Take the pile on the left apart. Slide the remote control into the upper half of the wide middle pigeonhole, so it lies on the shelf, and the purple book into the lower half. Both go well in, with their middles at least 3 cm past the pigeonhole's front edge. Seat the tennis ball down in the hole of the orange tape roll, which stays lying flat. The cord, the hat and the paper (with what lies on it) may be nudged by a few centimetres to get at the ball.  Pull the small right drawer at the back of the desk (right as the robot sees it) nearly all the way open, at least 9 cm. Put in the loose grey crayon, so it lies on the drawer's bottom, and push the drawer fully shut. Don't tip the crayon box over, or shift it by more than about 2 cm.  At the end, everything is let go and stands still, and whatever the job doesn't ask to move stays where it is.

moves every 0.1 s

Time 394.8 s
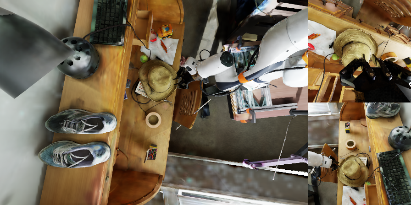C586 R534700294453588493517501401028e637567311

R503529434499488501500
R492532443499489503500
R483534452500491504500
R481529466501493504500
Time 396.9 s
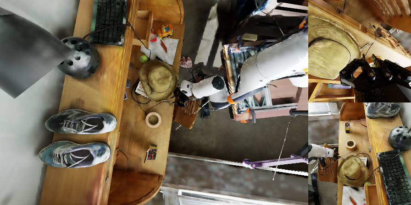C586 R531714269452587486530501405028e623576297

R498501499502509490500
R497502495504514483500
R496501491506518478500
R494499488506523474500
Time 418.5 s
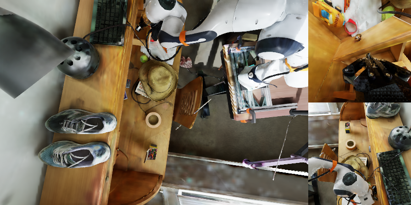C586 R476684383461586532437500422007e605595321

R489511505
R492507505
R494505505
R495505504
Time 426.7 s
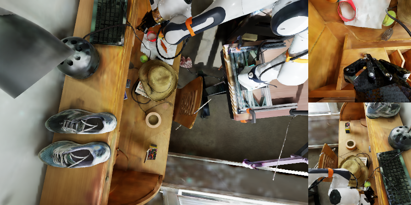C586 R475685378436576510478494403000e613593339

R511553459477495484500
R503554461476495485540
R495552465477496486540
R492541473482497490538
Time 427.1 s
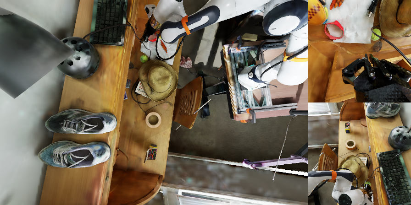C586 R477701368450586490480477405016e610599342

R491530478485498493529
R492517483489499497520
R493508486492499499511
R496501488494500500500
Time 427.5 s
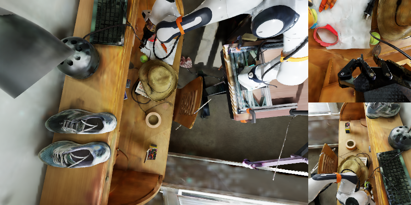C586 R475709365455587482480471407041e607606344

R498498489495500500500
R500496489496500500500
R500496490496499501500
R501496490496499501500
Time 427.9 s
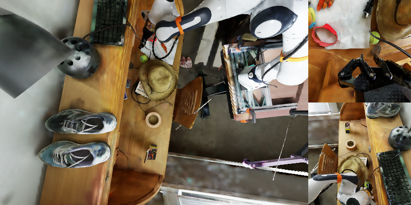C586 R475709365455587481480469407041e606607344

R501497490497499501500
R502497492
R503498495
R504499498
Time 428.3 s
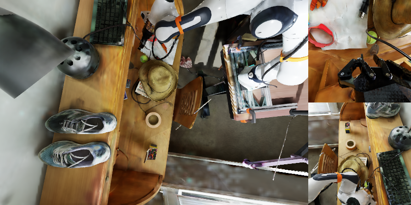C586 R474708363454586479480467408041e606607344

R505500500
R505500500
R504500500
R503499499
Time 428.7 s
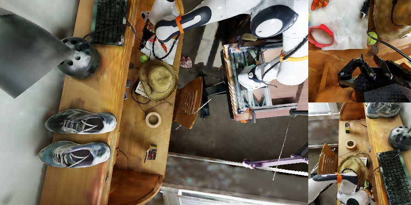C586 R475709363455586478481467408041e607607345

R502498499
R501497499
R501497500
R501498500
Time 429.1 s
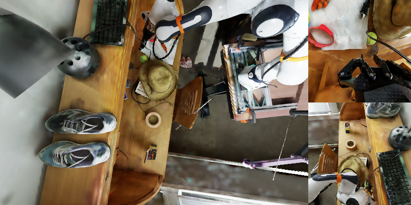C586 R475708362455586478481467408041e607606344

hold
hold
hold
R499501502
R499500502
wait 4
R499503493501497501500
R499506486502492501500
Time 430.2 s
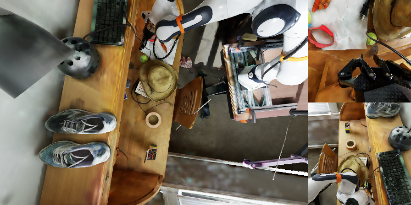C586 R475708362455587478482467407041e607606344

R499511471505484503500
R499515459507477504500
R497520461508475504500
R495524468508476504500
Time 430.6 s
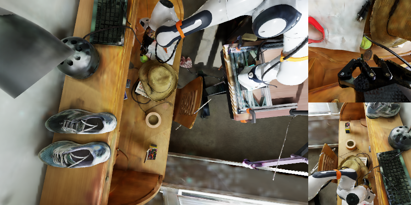C586 R476711352458587473502472404041e606606343

R493527482507480503500
R492529492506483502500
R491524499505488501500
R489518501503491501500
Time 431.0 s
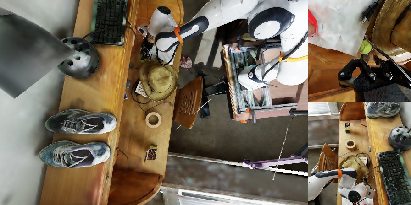C586 R476717348460588472517477404041e605609344

R490511500502494500500
R491507499501495500500
R492505499501496500500
R493504499501497500500
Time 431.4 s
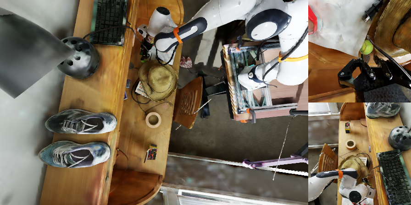C586 R476719349461588472519479404041e604611344

R492507503501499499530
R490510507502501499530
R490513511503504499528
R490514514503506498519
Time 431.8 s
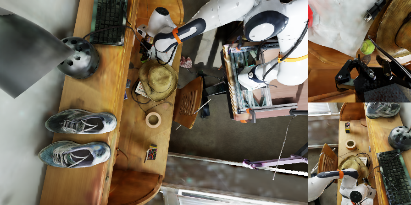C586 R475720350461588473519480404065e603613343

R495517508504509495510
R500518501504510492500
R505521496504511489500
R508521494504511487500
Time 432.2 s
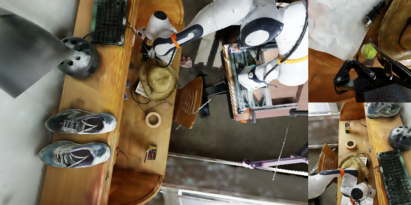C586 R476725350465591479510481402071e601614340

R509519495504510487500
R508516498503509488500
R505512500503507491500
R503510502502505494500
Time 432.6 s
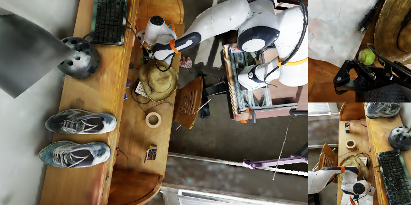C586 R479729348473595483502483402071e599615336

R501508503502504496500
R500507503501503497500
R500507503501502497500
R500507503501502497500
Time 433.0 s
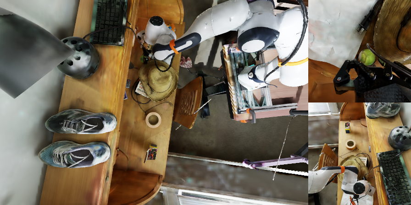C586 R479729348474595483500483401071e599615335

R499507502501502497500
R499506502
R499505501
R499503501
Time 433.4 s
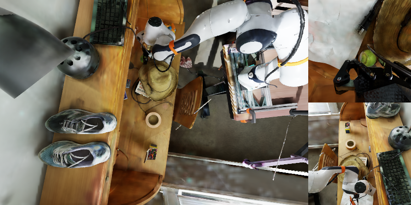C586 R479730348476596484498484401071e598617335

hold
hold
hold
hold
hold
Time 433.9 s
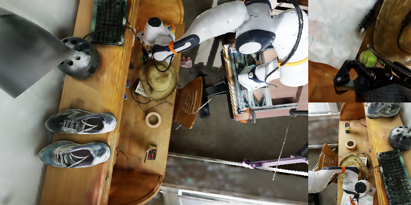C586 R479731348476596485498484401071e598617335

R501499500500500500460
R501499500500500500460
R501499500500500500460
R501499499500500500460
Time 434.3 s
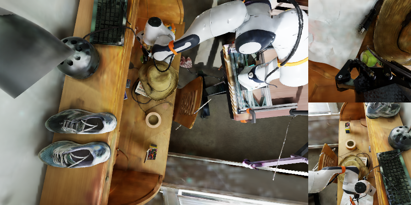C586 R479731349476596485498484401059e598617335

R501499499500500500460
R501499499500500500460
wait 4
R499491501498502502490
R498483503496505503490
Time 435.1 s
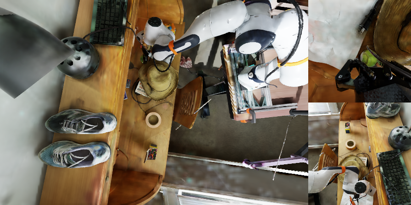C586 R479730349476596485497484401059e598617335

R496469506492509505490
R495457509489512508490
R497448519486516510490
R499444528486519511490
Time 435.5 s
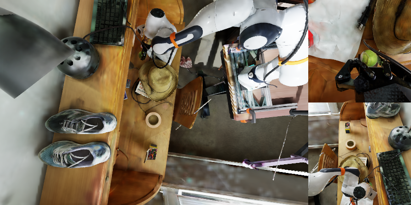C586 R477720353469593480487475404059e601613338

R505446541489518511490
R510450550493515512490
R518456551498510511490
R524462549502505511490
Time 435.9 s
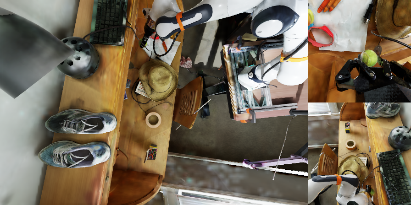C586 R479707370457588480475467409059e608604344

R539466531505501507490
R551468514506499503490
R568467494506498499490
R581464482507497497490
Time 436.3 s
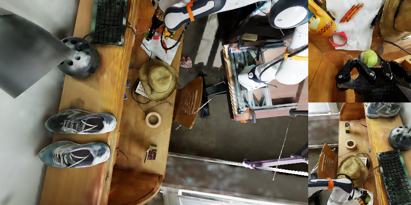C586 R491700376457589484475471408059e616593345

R582464468507496496490
R579464460507496495490
R558470448507496495490
R539475440506496494490
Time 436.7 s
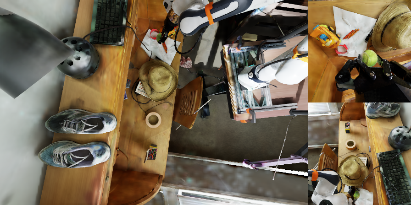C586 R510692364464592487477477405059e627577335

R515481427505496493490
R499484419504496492490
R494484414504496492490
R494483414503497493490
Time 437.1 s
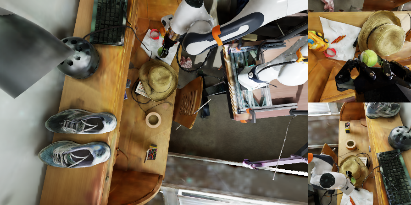C586 R510689338473596489480483404059e630572325

R495483415503498494490
R496483415503498494490
R494487415504498494490
R492490415504498495490
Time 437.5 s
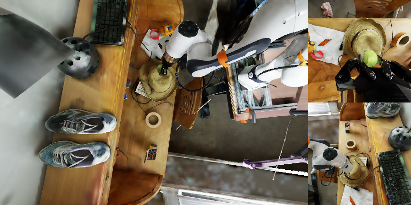C586 R510686310480598492481488402059e629572317

R487498415503498495490
R483505414503498496490
R477515415502498496490
R473523415502499496490
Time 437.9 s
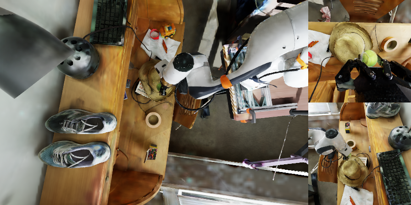C586 R509687283485599495483492402059e624574309

R471529416502499496490
R469532415502498496490
R470534415502498497490
R471534414503499497490
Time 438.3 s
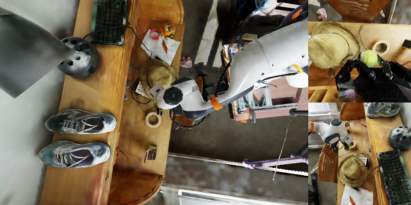C586 R504696258489599497485496401059e614584301

R475532422503499498490
R477530428503500498490
R479523445503500499490
R479518459
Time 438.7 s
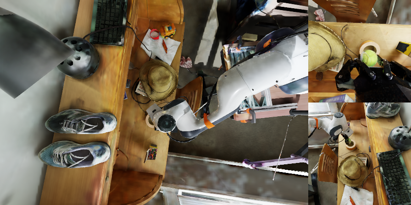C586 R502705238491600501485500401059e606596290

R481511474
R483506483500500499490
R487502490
R489500493
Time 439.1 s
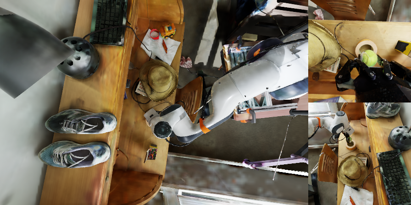C586 R499707234492600502485501401059e604602287

R492499494
R494499494
R496500494
R496500494
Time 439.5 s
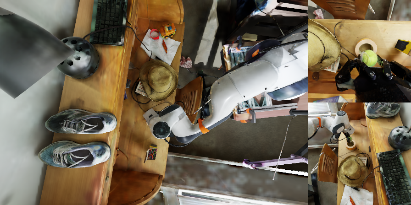C586 R498707233492600502485501401059e603603287

R497500495
R498501496
R499501498
hold
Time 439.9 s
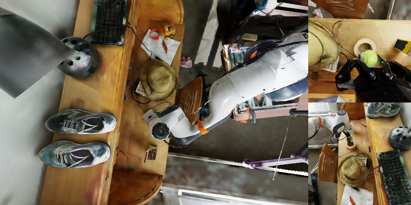C586 R497707232492600502485501401059e603605286

hold
hold
hold
hold
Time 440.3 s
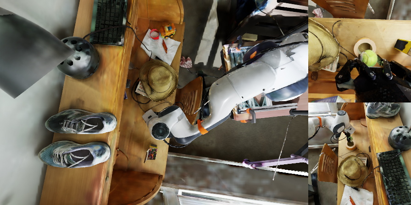C586 R497707232492600502485501401059e602605286

hold
hold
R501507501
R500514502500500498490
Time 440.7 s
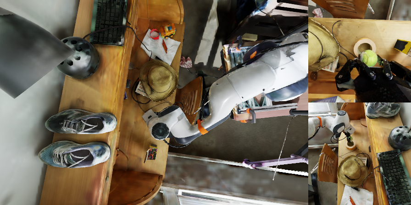C586 R497708232492600502486501401059e602606286

R500525503499500496490
R498533504499500495490
R496534503499500497490
R494531502
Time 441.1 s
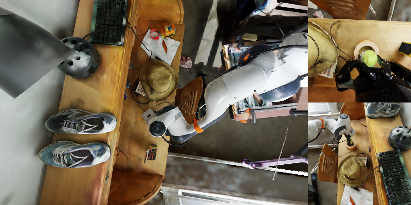C586 R498716233497600502486501401059e600610286

R495526500
R494521499
R493515498
R492511498
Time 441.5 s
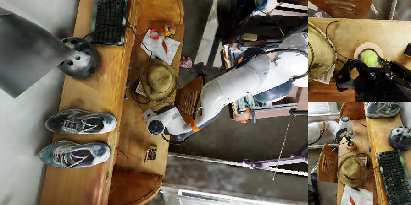C586 R499722234499600502486502401059e599614285

R492507498
R492504498
R493503498
R493502498
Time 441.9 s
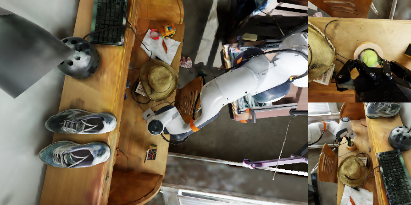C586 R498723234499600502486502401059e599615285

R493503498
R494503498
R496502499
R498501499
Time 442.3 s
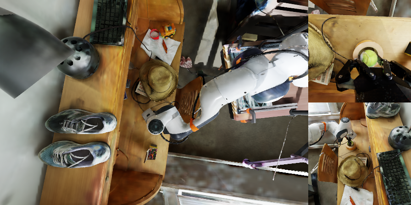C586 R497724233497600501486500401059e598615285

hold
hold
R500499500500500499514
R500500500500500499514
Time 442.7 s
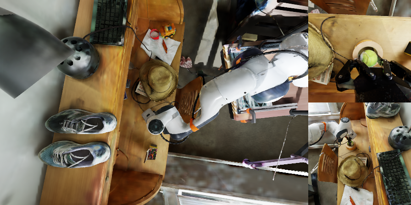C586 R496724233496600500486500401061e598615285

R501500501500500499514
R502501501500500499509
R502501501
R502501501
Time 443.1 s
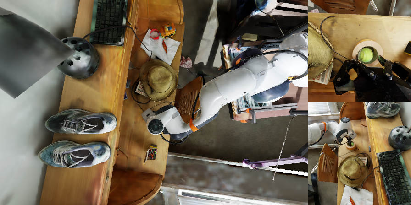C586 R496724233496600500486500401072e598616285

R502500501
R502500501
R502499501
hold
hold
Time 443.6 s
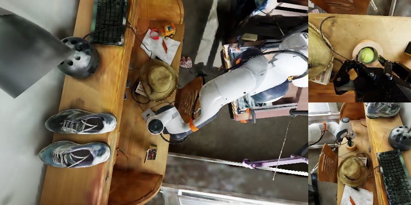C586 R496724233497600500486500401072e598616285

R502491501501500500512
R502483500501500501512
R504466500501500502510
R507452500
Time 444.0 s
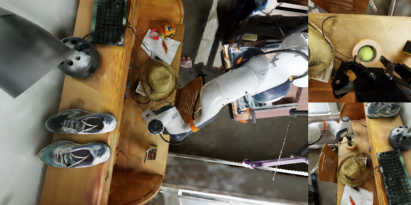C586 R495720233495600500486499401084e599614285

R511443501501500503500
R514441502
R517452503502501502500
R518463504
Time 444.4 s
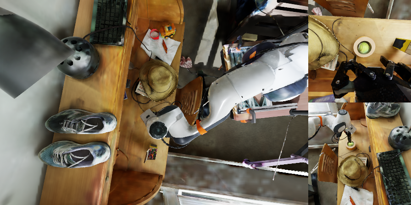C586 R495704232492600500487499401084e602605286

R516478504
R514487504
R512494504
R511497503
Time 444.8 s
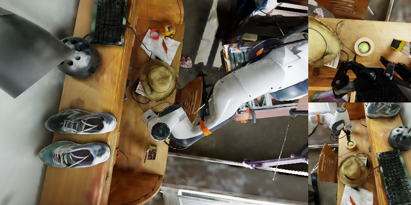C586 R497700232492600501487500401084e604602286

R510498503
R509497503
R509496503
R507496502
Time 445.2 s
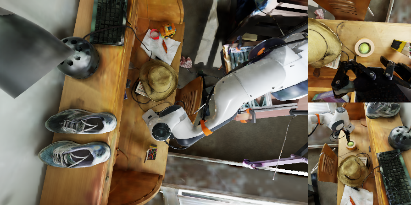C586 R498700232493600501487500401084e605601286

R505497502
R503499501
hold
R498502500
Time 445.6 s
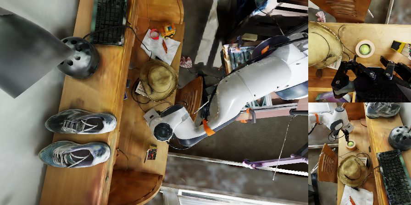C586 R500699233493600502485501401084e606599287

R496502499
R495501499
R496501498
R496501498
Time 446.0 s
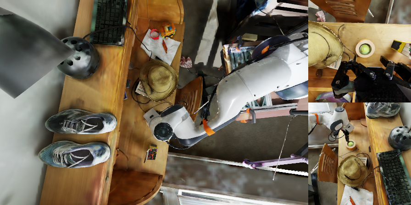C586 R500699233493600502485501401084e606599287

R497502499
R498502499
R498502499
R498502499
R498502499
R498502499
R498501499
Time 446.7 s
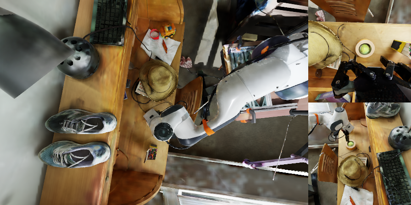C586 R499699233492600502485501401084e606599287

hold
hold
R498499500
hold
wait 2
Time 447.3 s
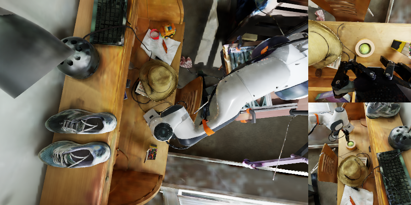C586 R499699233492600502485501401084e606599287

done
